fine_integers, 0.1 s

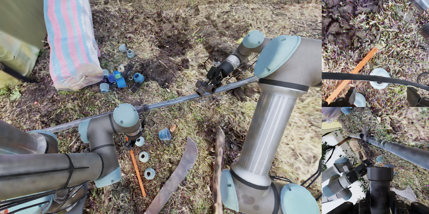R 510 -216 148, -67 72 -19, -27 -47 -84, 34. L 245 127 82, 0 0 -100, 91 -42 0, 88. Camera 53 3 872, 42 2 -91, 3 -100 0
51001,-21614,14806,-18479,-1953,9296,3421,24452,12708,8220,-26456,-16859,3,8760

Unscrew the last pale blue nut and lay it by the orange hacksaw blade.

60859,-24380,10075,-20830,-4383,5390,0,24460,12689,8247,-26455,-16861,3,8760
